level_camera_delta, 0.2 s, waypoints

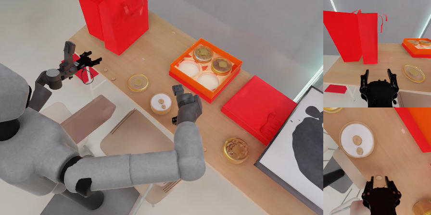R 88 1055 548, -4 98 21, 99 0 17, 43. L -364 962 900, 59 25 77, 80 -1 -61, 70. Camera 1096, 0 86 51, 100 0 0

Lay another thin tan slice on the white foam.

R504505497500502500501
